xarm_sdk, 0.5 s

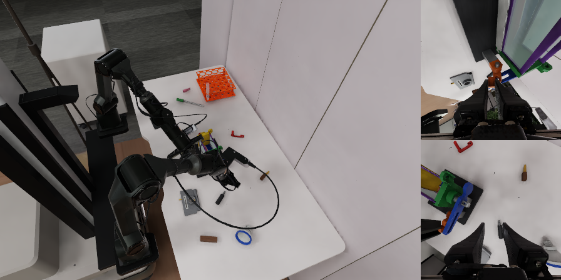R 357 -178 112, 27 25 -93, 52 -85 -7, 36. L 285 -64 100, 37 -57 -74, 90 1 44, 13. Camera 134 -627 959, 22 58 -78, 93 -36 0
right.set_servo_cartesian([357.1, -178.0, 112.4, -175.5, -21.1, 29.7])
right.set_gripper_position(304)
left.set_servo_cartesian([285.1, -64.2, 100.1, 149.1, 30.8, 73.4])
left.set_gripper_position(109)

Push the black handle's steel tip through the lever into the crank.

right.set_servo_cartesian([317.3, -228.5, 54.2, -179.8, -19.8, 37.7])
left.set_servo_cartesian([285.1, -64.4, 100.1, 149.0, 30.8, 73.3])
left.set_gripper_position(0)
